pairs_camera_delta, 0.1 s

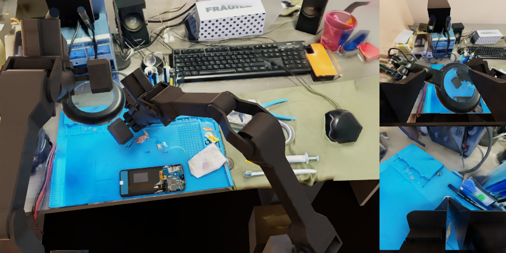R -160 -19 1060, -45 13 88, 68 -59 44, 2. L -245 -99 767, -10 -20 97, 99 -12 7, 86. Camera 859, 0 -60 -80

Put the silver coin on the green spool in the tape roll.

R: position x=-1 y=+0 z=-4 grip=+2 | L: position x=+0 y=+0 z=+0 rotation rx=+0.1 ry=+0.0 rz=+0.0
